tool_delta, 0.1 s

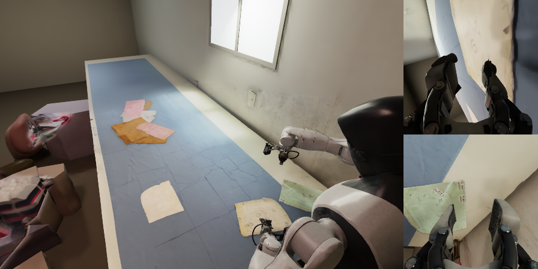R 529 909 1059, 11 96 24, 41 -26 87, 50. L 337 1024 678, 19 46 87, -11 89 -45, 33. Camera 1077, 0 55 83, 100 0 0

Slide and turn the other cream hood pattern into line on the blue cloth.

R500500500500500500499 L527498503501506501501
